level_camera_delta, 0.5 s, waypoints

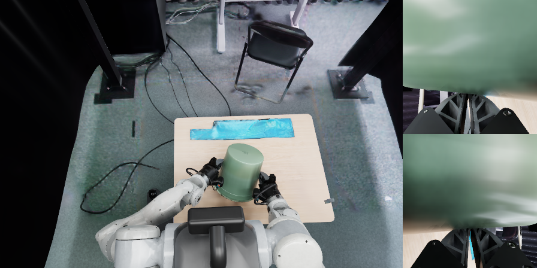R 274 1137 281, -18 50 84, 13 -84 53, 0. L 91 1134 340, 58 49 64, -15 85 -51, 0. Camera 1316, 0 92 39, 100 0 0

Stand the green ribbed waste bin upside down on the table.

R531524523549500488501 L562526514546509484500
